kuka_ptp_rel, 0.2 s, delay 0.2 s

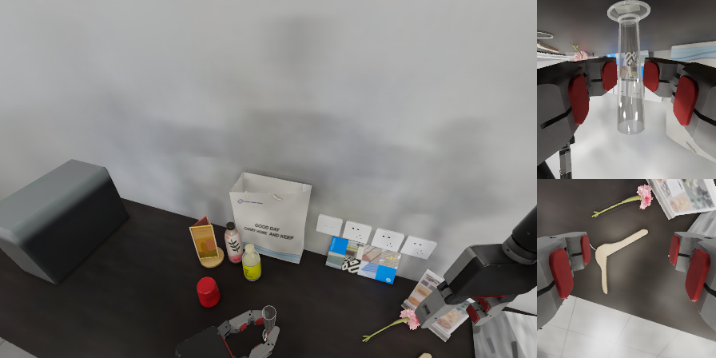R joints -56 69 -122 125 49 -134 -124, 345 -422 267, 3 0 -100, 2 -100 0, 106. L joints -97 -105 82 -27 -102 51 -28, 405 -9 84, 56 -80 -23, 82 57 3, 29. Torso joints 198. Base. Camera 73 0 895, 79 0 -62, 0 -100 0

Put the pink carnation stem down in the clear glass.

R: PTP_REL {A1 0.19, A2 0.05, A3 0.05, A4 0.00, A5 0.14, A6 -0.11, A7 0.06}
L: PTP_REL {A1 0.00, A2 0.00, A3 -0.01, A4 0.00, A5 0.00, A6 0.10, A7 0.00}
L: GRIP(29.1)
SET_torso({t1 -2.1})
